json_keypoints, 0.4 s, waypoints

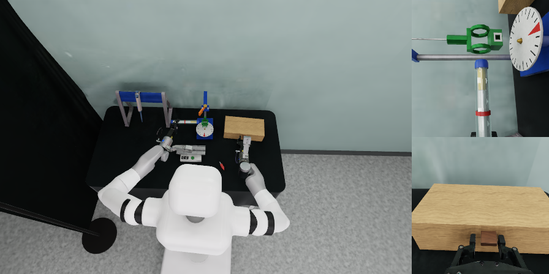R 577 -234 57, 97 -2 -26, -2 -100 0, 35. L 600 182 152, 96 -27 -10, -11 0 -99, 24. Camera -157 -39 1333, 49 3 -87, 8 -100 1
{"right": {"points": [460.8, -231.6, 88.3, 577.3, -206.7, 57.2, 576.1, -261.6, 57.3]}, "left": {"points": [484.8, 214.4, 164.4, 597.3, 181.9, 130.4, 601.9, 181.8, 173.9]}}

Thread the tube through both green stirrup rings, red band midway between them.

{"right": {"points": [444.0, -229.3, 104.4, 560.1, -197.7, 73.0, 559.7, -262.4, 73.3]}, "left": {"points": [484.7, 214.4, 164.6, 598.3, 181.9, 139.8, 600.9, 181.8, 164.7]}}
